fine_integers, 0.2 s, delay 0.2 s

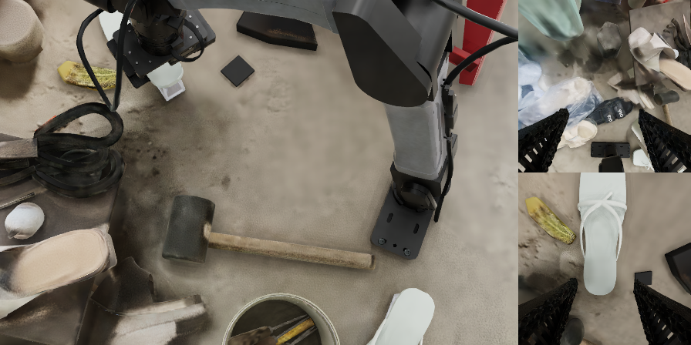R 398 -243 87, 13 -9 -99, -53 -85 1, 78. L 268 273 313, 48 0 -88, 1 -100 1, 94. Camera 148 27 761, 9 -24 -97, -92 -40 1
39837,-24328,8716,29638,-8540,2298,7772,26802,27292,31263,30395,239,7761,9400

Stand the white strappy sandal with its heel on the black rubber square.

40972,-24206,9560,29343,-8657,3018,7788,26801,27286,31274,30390,239,7766,9400
